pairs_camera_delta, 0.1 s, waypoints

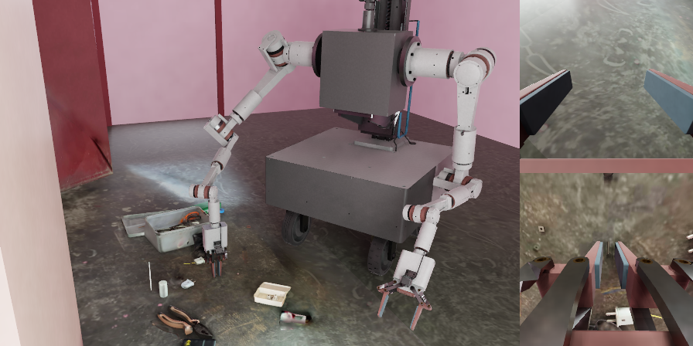R -160 366 1738, 0 94 34, -91 14 -38, 14. L 349 387 1215, -43 85 -32, -83 -23 52, 78. Base. Camera 955, 0 -94 -34

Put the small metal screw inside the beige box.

R: rotation rx=-0.1 ry=-0.1 rz=-0.1 grip=-2 | L: position x=+0 y=+0 z=+0 rotation rx=+0.1 ry=+0.1 rz=+0.0
